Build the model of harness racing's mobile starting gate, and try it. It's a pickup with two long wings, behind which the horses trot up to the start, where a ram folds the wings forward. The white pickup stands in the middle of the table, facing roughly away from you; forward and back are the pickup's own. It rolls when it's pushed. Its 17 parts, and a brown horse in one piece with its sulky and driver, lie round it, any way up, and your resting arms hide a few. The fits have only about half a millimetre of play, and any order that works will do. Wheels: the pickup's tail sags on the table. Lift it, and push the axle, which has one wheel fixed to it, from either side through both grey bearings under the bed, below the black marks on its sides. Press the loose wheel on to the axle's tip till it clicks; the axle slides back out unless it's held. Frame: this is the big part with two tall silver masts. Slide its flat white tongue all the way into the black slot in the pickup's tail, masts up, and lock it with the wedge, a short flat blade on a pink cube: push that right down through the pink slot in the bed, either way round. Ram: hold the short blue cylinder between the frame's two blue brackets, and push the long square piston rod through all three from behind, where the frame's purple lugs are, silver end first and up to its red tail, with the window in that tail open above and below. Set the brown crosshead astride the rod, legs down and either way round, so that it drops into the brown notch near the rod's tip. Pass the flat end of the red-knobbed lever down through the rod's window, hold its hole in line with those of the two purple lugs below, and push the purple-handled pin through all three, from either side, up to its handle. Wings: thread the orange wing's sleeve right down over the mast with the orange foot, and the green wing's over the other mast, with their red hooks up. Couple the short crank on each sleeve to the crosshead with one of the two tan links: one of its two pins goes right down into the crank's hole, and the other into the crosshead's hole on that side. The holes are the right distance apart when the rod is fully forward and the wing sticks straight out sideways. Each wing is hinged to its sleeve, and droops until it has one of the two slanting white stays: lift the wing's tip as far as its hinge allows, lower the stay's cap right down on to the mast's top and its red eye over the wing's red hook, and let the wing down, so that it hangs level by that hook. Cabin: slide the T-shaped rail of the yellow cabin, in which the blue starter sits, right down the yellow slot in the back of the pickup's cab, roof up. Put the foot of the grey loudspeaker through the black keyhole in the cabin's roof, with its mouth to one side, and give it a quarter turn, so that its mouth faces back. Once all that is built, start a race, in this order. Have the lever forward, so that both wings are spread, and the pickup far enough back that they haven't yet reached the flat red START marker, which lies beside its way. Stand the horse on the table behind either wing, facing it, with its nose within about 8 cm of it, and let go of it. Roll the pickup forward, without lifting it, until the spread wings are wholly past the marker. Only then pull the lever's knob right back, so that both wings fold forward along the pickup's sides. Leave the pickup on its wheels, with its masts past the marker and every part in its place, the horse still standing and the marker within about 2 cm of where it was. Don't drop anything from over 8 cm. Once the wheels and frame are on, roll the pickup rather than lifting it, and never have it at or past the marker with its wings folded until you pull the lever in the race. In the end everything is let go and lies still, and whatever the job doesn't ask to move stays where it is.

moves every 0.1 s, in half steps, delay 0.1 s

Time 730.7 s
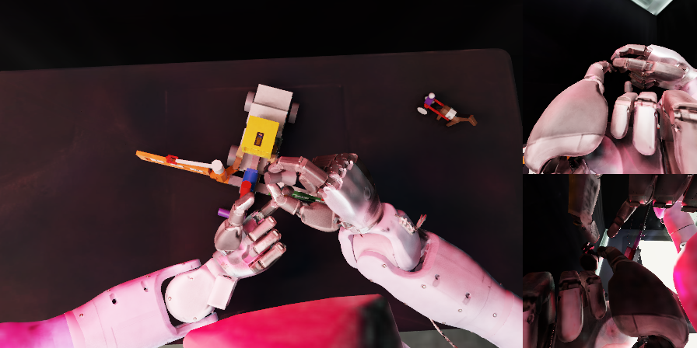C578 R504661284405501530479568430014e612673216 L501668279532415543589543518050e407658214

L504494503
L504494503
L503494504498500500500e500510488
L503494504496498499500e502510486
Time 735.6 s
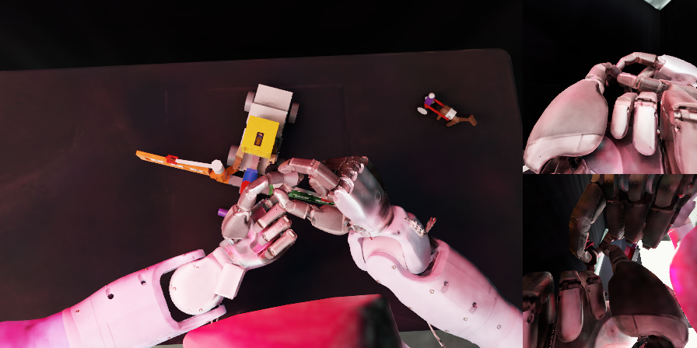C578 R508661283405501530479568430027e612674208 L505659284532418546588544516038e406658214

R527500494e515488480
R523500495506500487500e516486484
R515500496509498477500
R502502500514498472500
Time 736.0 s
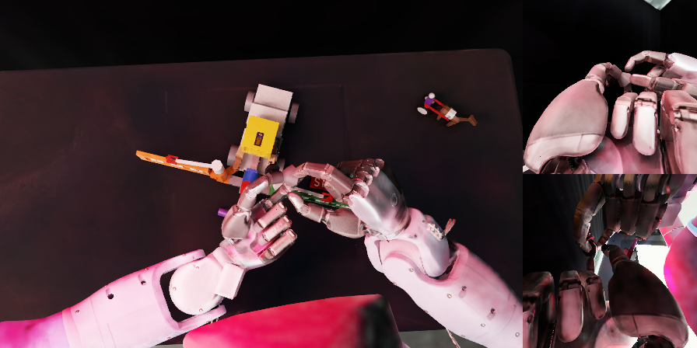C578 R513661282405508530485572432027e617671206 L505659284532418546588544516038e406658214

R491502505516498468500
R487502506516500468500 L493504509506508513490
R487502506516500468500 L488508517513516524490
R485500504517498466500 L483510518514518528490
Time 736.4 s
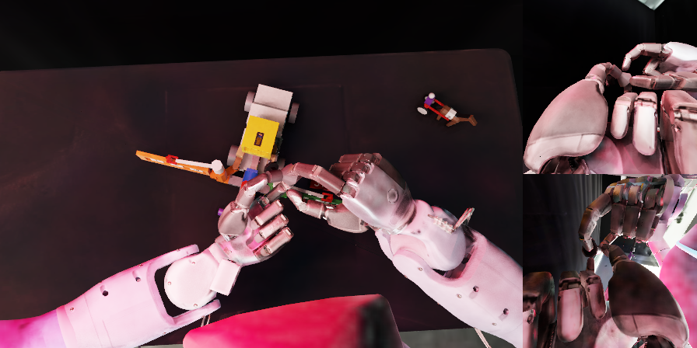C578 R512661283409526531503581441027e620666210 L504660285540418542586549514038e405656215

R485500506517498466500 L486512516514520528490
R485502506516498468500 L485512518514520528490
R485502506516498468500 L483510518514518528490
R485500506517498466500e505476537 L483510518514518528490
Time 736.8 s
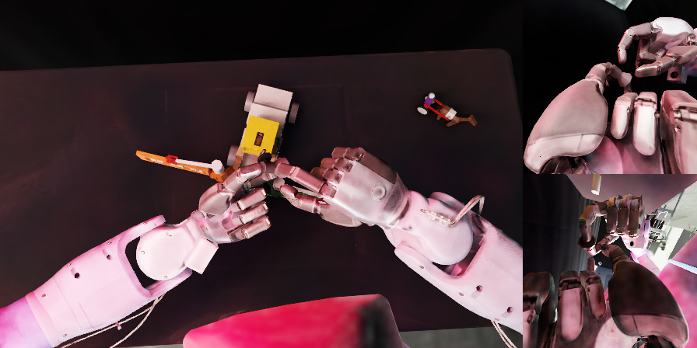C578 R509661284417544534525584452027e621663216 L501662288561425526576565508038e402649216

R485500506517500466500e505472541 L485510518514520528490
R487502506516500468500 L485510518514520528490
R485502504516498468500 L485510518514518528490
R483500504517498466500 L485510518512518528490
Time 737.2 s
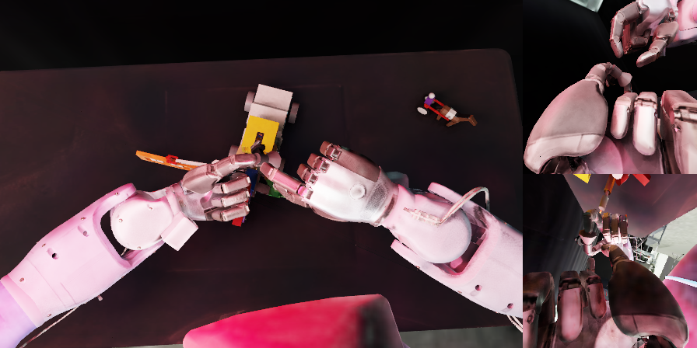C578 R506661286431559541547580462027e621659224 L499664292579439508561579506038e401644219

R485500506516498468500e493470550 L488510517513520526490
R485500506516498468500e495462554 L488510517515520526490
R487502506517498466500 L488508517514520528490
R483500504517498466500 L486508516514520528490
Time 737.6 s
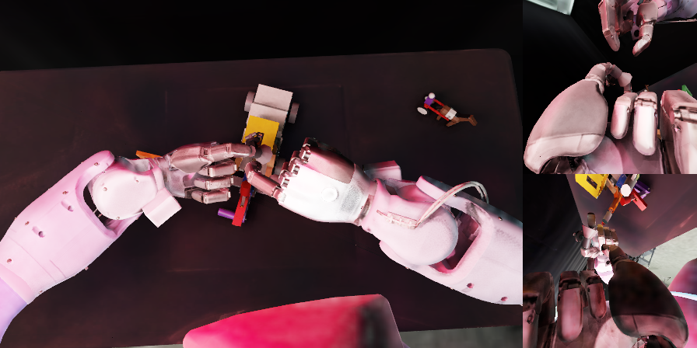C578 R503661287447570548566570472027e618654234 L496667296590457490544589507038e402640223

R483500506516498468500e487430565 L487510518514520528490
R485500506518498468500 L487510518514520528490
R487500506517500466500 L488508517515520526490e517454539
R485500506517500466500 L488508517515520526490e521446541
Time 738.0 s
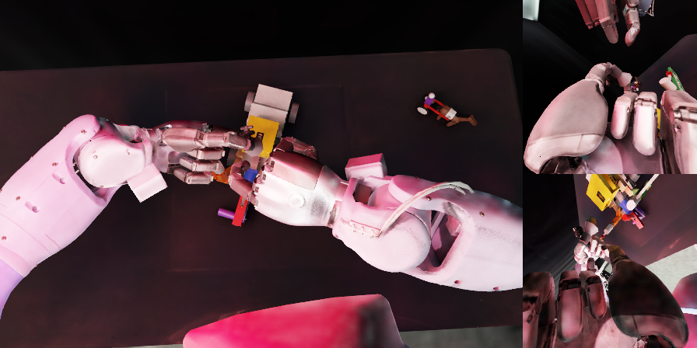C578 R499660288464574556582554481027e614642246 L494669299594478473525596512038e405635229

R483500506516498468500e463430552 L487506518514518528490
R485500506516498468500 L488510517512520528490
R485500506517498466500 L488510517513520526490
R490500503509498481500e471450524 L495506509508512515490e519462523
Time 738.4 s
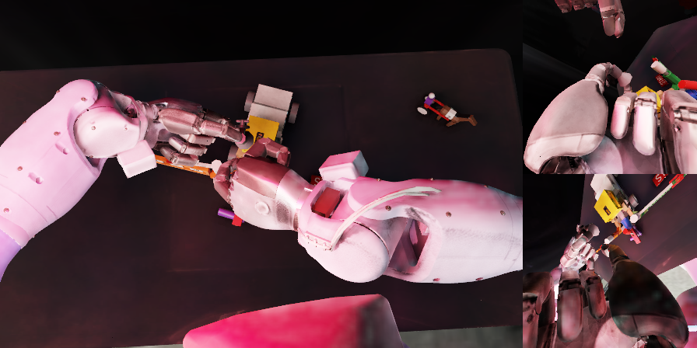C578 R496660289483574566593533487027e606630257 L491672302591501459508598519038e409627236

R490500503509498481500 L500500502503504504490e511470512
R487502506514498472500
R483502504516498468500e438432528
R485504506517500466500e432420523
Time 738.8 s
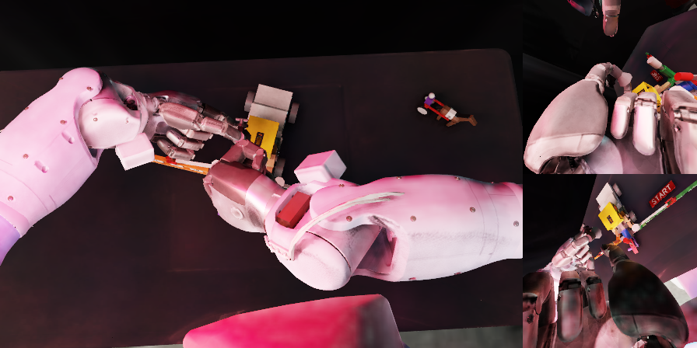C578 R493660290495569572598516491027e597620262 L490672303589506456504598522038e411622239

R489504509514498472500 Le509470509
R491506509509498481500 Le513462512
R494506511508500485500
R497504506506500489500e470450498
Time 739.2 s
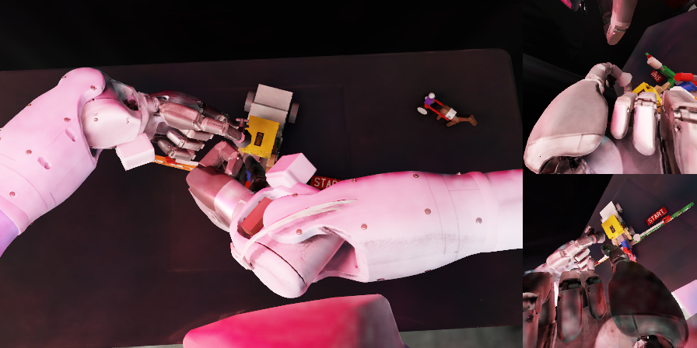C578 R490661292507562578600499492027e586609265 L491672303589506455504598522038e413618240

R497504506503500494500e477446493
R499504508 Le517462512
R501506506500500498500 Le518460513
R501506506501500496500e487470494
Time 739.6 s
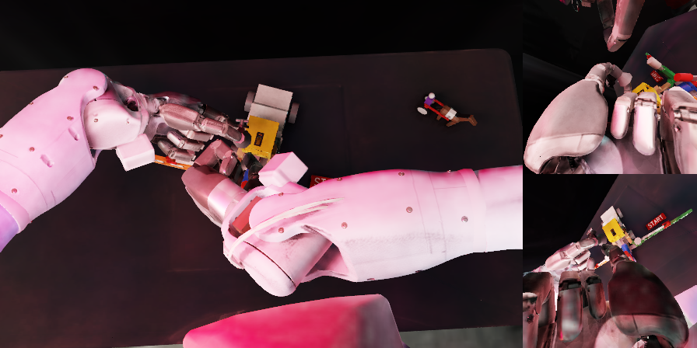C578 R490662293510560579600495492027e582601265 L491672303589506455504598521038e414616241

R499504506e481460491
R499502506
R499504504502500498500 Le517470510
R499504504e487474492 Le519470511
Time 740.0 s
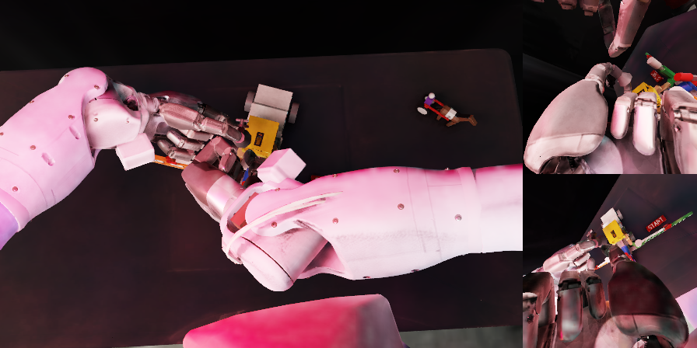C578 R490663295511559580599493492027e579596264 L491672303589506455504598521038e415614242

R501504506e485468490
R501502506
R501504504
R499504504
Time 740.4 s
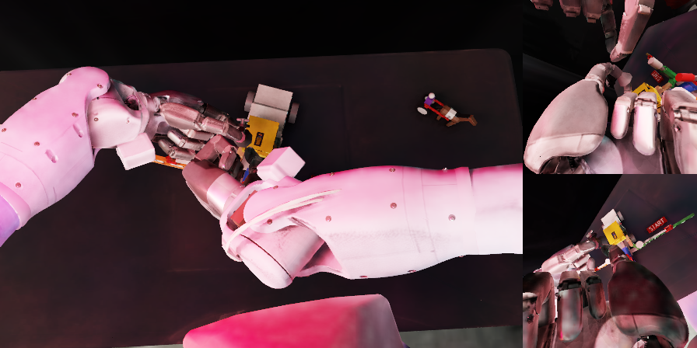C578 R490664296511559580599493492027e577593262 L491672303589506455504598522038e417611243

R499506506e487480492 Le515480508
R499506506e485476490 Le515480508
R501502506
hold
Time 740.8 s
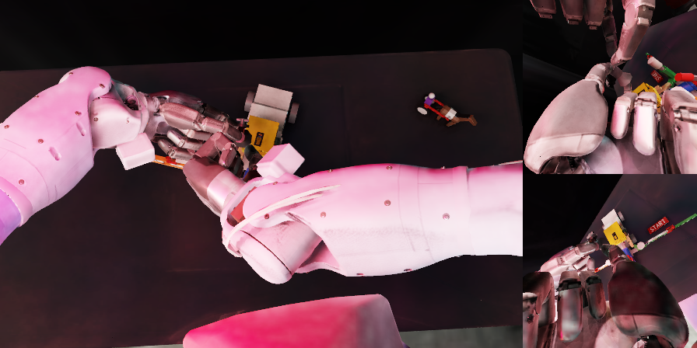C578 R490665297511559580599493492027e576590262 L491672303589506455504598522038e418609243

hold
hold
hold
hold
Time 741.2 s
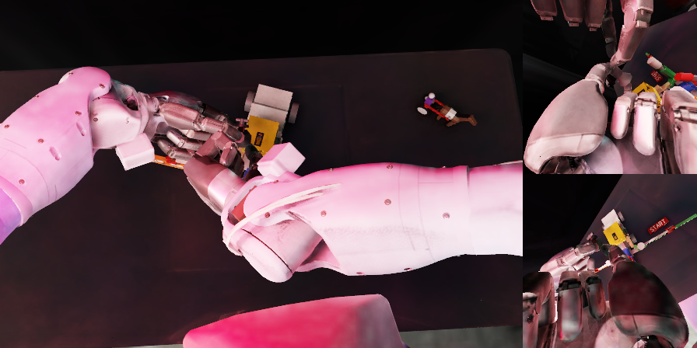C578 R490665297511559580599493492027e576590262 L491672303589506455504598522038e418609244

hold
hold
R499504504
R501508508
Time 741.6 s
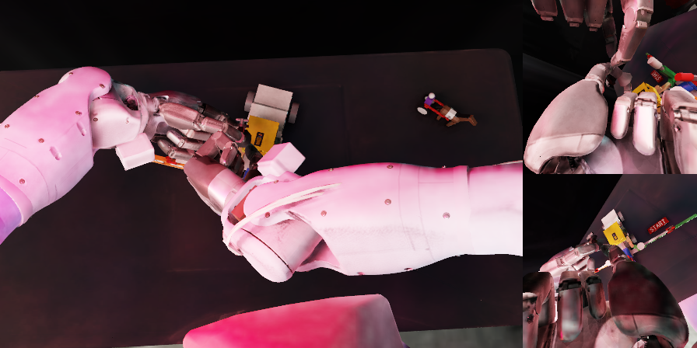C578 R490665297511559580599493492027e576590262 L491672303589506455504598522038e418609244

R501510508
R501508506e490490497
R501506506e489486494
R501504506
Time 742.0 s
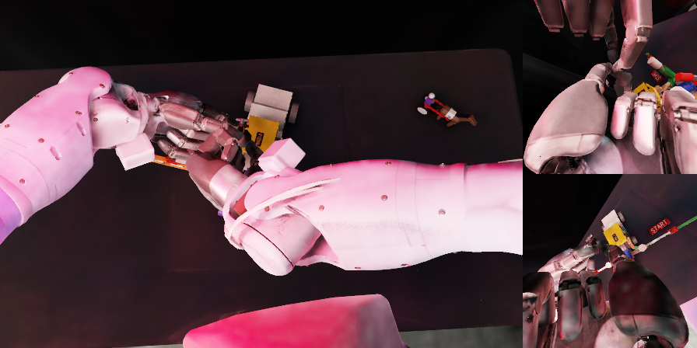C578 R490666299511559580599493492027e575590261 L491672303589506455504598522038e418609244

R501506506
R501506504
R501504504
R499504504
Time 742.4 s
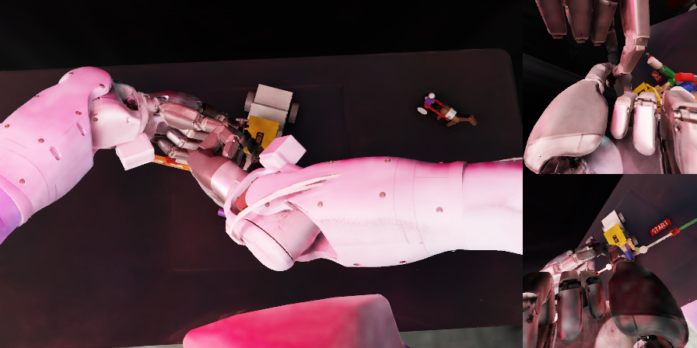C578 R491667300511559580599493492027e574589261 L491672303589506455504598522038e418609244

R501506504e490492497
R501506504e488490496
R499504506
R499504506
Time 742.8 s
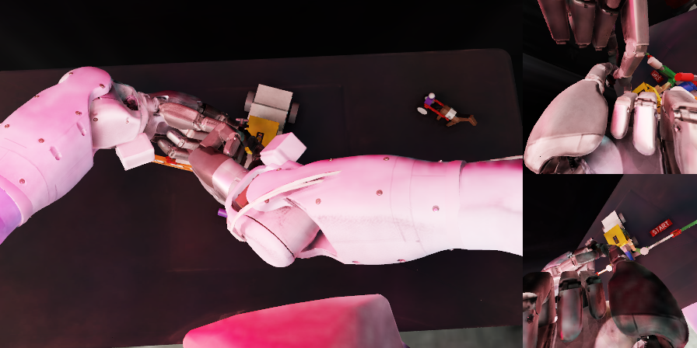C578 R491668301511559580599493492027e573588261 L491672303589506455504598522038e418609244

R501504504
R501506504
R501506504
R500504502
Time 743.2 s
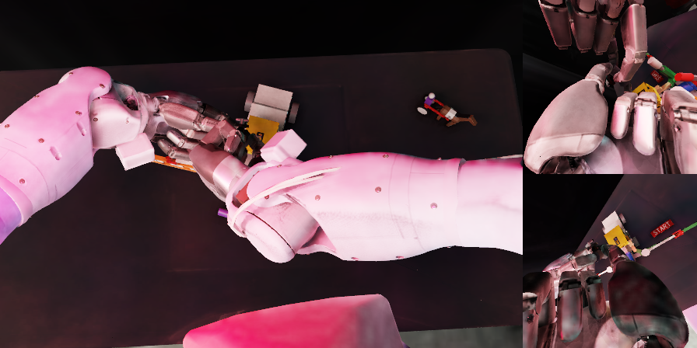C578 R491669303511559580599493492027e573589261 L491672303589506455504598522038e418609244

R500502500500502500472
R500502500500502500472
R500500500500500500487
R500500500500500500487e494492497
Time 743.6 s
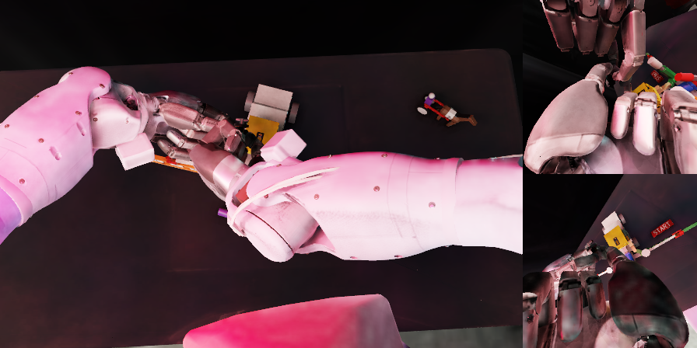C578 R491670303512559580599493491015e572589261 L491672303589506455504598522038e418609244

R500500500500500500487
hold
hold
hold
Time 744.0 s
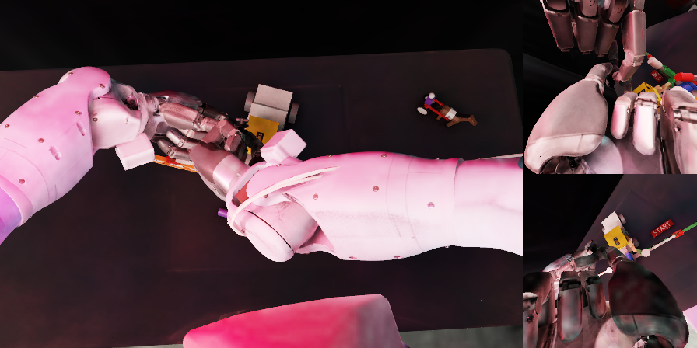C578 R491670303512559580599493491015e572588261 L491672303589506455504598522038e418609244

hold
L500500500500500500514
L500500500500500500514
L500500500500500500514
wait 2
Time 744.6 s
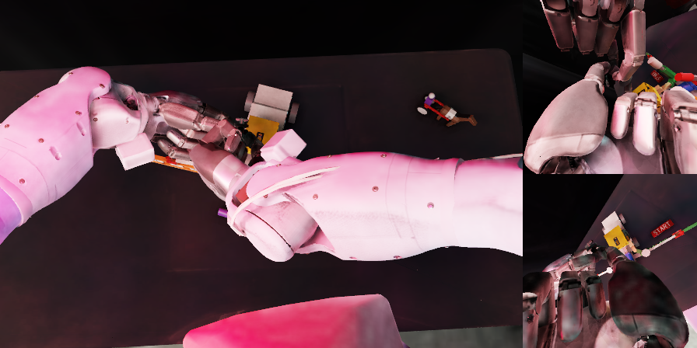C578 R491669303512559580599493491015e572588261 L491672303589506455504598522046e418609244

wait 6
L491500505
L481500510
L476500511
L476498511
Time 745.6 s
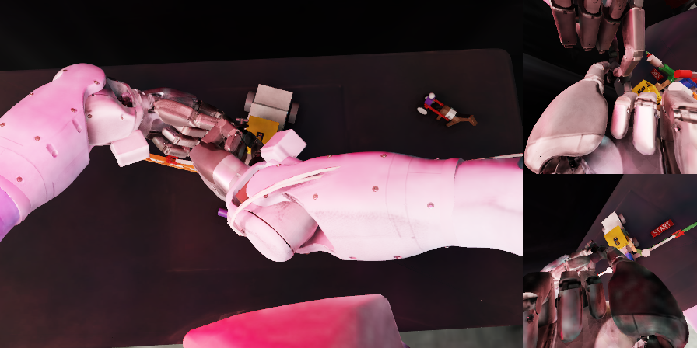C578 R491669303512559580599493491015e572588261 L488672305589506455504597522046e418609244

L476498511
L477498509
L477498507
L475496509e506494503
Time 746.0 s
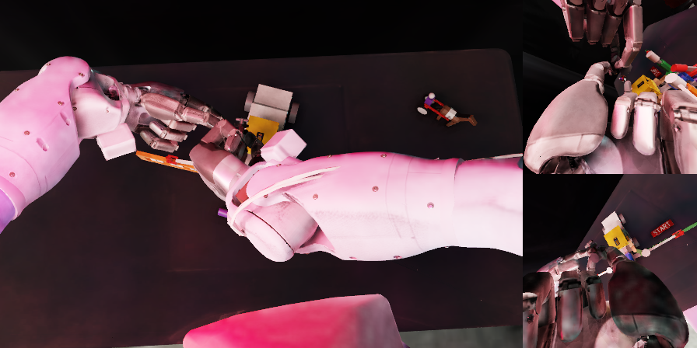C578 R491669303512559580599493491015e572588261 L483671307589506455504597522046e418610244

R502504502492508511490 L475494507e506492503
R504506503485516524490 L477492505
R505506505484518528490 L475494503
R506506503484518526490 L474494501
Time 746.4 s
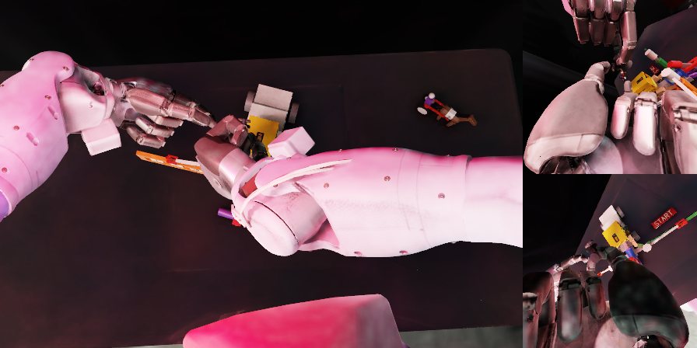C578 R492670303510565575599503484015e576592262 L478670308589506455504598522046e419610244

R506508503482518526490 L474500499
R505508505482518528490 L474504497
R505506505484518526490 L476508497
R505506505484518526490 L476510499
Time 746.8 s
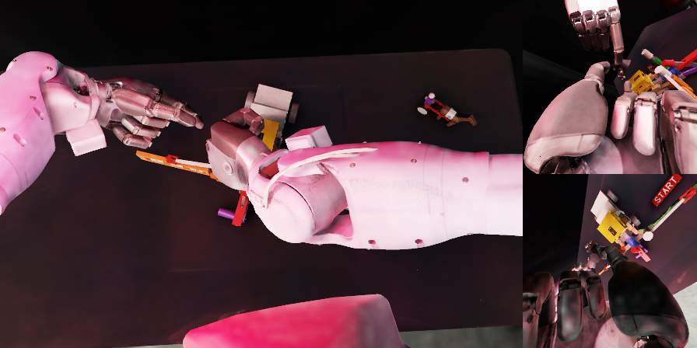C578 R494672304505576565593520469015e584598263 L473671308589506455504598522046e417610243

R506508503482518528490 L486508498
R506508503482520526490 L496502497
R505508505484518526490
R505506505484518528490
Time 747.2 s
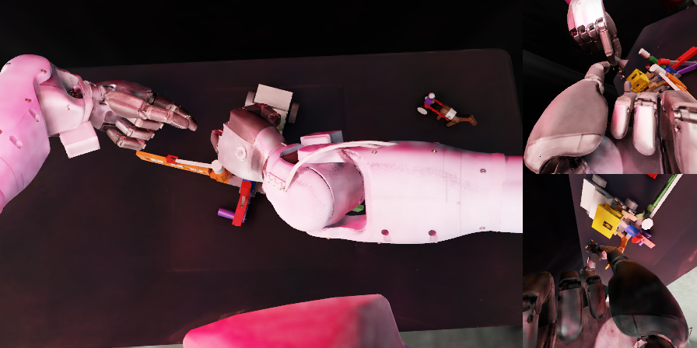C578 R495674305498584554582533453015e590605263 L470672307589506455504598521047e417611243

R506506503484518526490
R506508503484518526490
R505508505482518528490
R505508505482518526490
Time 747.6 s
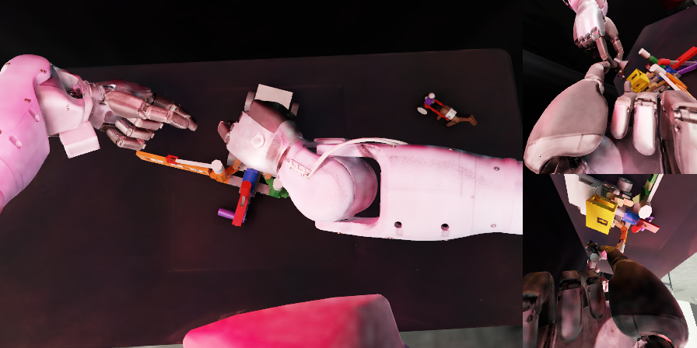C578 R496676305486588545567542439015e596612262 L470672307589506455504598522047e417611243

R505506505484518526490e525546491
R506506503484518526490e526548489
R507508505482518526490
R505508505482518528490
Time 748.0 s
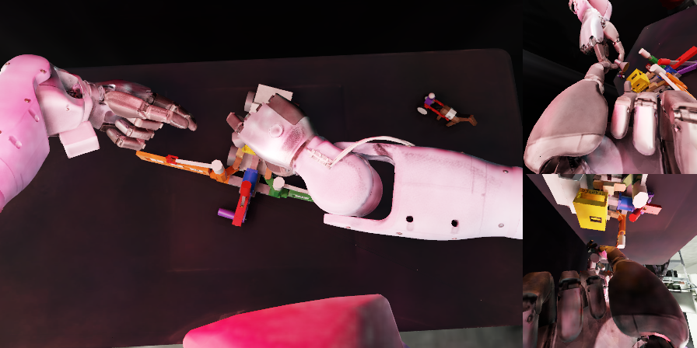C578 R497678306474590536549544425015e601620260 L470672307589506455504598522047e417611243

R505508505484520526490
R506508503484520526490
R506508503484518528490
R507508505484518526490
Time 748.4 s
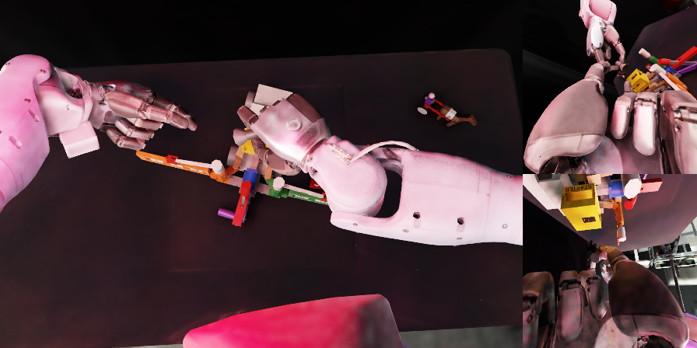C578 R498680306460587530528543414015e604626258 L470672307589506455504598522047e417611243

R505508505482518526490
R505508505482518526490
R508508503484518526490
R506506503484518526490
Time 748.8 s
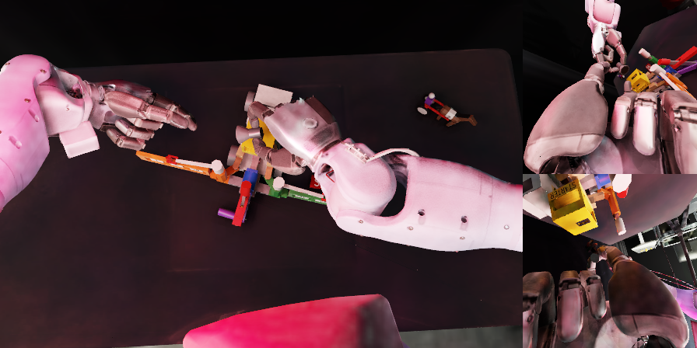C578 R499682307447581526508535407015e607632256 L470672307589506455504598522047e417611243

R506508503484518526490
R505508505484518528490
R505510505482518528490
R505510505484518526490
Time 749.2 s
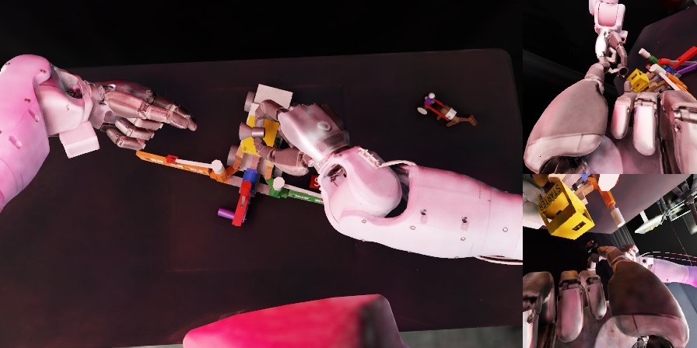C578 R500684307435572524489523403015e608637254 L470672307589506455504598522047e417611243

R504506503492510513490
R502506500495504505490
R502506502495504507490
R502508502497504508490e497494504
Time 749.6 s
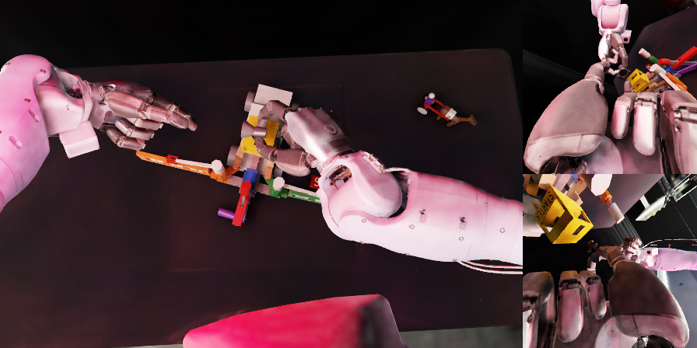C578 R501686307429566524480514403015e609639252 L470672307589506455504598522047e417611243

R502508500497504506490e497490506
R500506500497504506490
R500506502497504506490
R500508500
